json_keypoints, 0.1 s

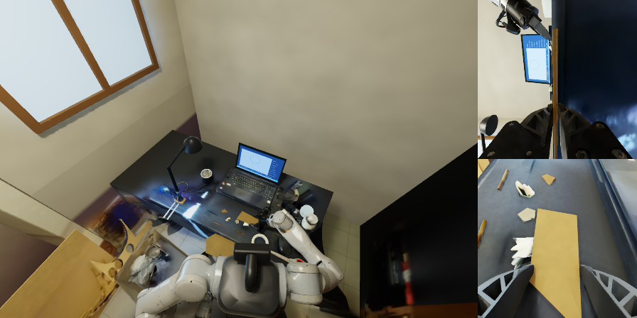R 384 -53 11, 27 63 -73, 93 -37 2, 56. L 163 154 -10, 96 -28 -1, -1 0 -100, 2. Camera -103 49 1240, 64 1 -77, 4 -100 2
{"right": {"points": [352.4, -129.1, 98.1, 349.0, -39.4, 9.9, 419.6, -67.4, 11.5]}, "left": {"points": [47.6, 188.1, -8.7, 162.5, 154.1, -21.1, 162.8, 154.2, 1.4]}}

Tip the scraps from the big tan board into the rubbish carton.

{"right": {"points": [322.3, -118.2, 95.1, 324.1, -30.6, 7.6, 380.7, -52.9, 7.6]}, "left": {"points": [49.6, 187.3, -8.6, 164.7, 153.3, -19.1, 164.8, 153.4, 0.9]}}
